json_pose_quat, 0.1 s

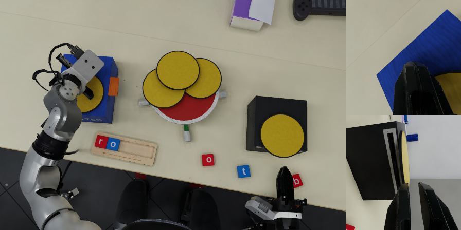R 215 -255 108, 99 10 -8, 9 -10 99, 12. L 407 274 111, 74 6 -67, -41 -75 -52, 0. Camera 134 -1 846, 24 4 -97, 16 -99 0
{"right": {"position": [0.215, -0.255, 0.108], "rotation": [0.426, 0.520, 0.521, 0.526], "gripper": 0.012}, "left": {"position": [0.407, 0.274, 0.111], "rotation": [0.170, -0.859, 0.312, -0.368], "gripper": 0.000}}

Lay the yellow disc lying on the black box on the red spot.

{"right": {"position": [0.211, -0.256, 0.096], "rotation": [0.447, 0.483, 0.531, 0.534], "gripper": 0.020}, "left": {"rotation": [0.171, -0.859, 0.311, -0.368]}}
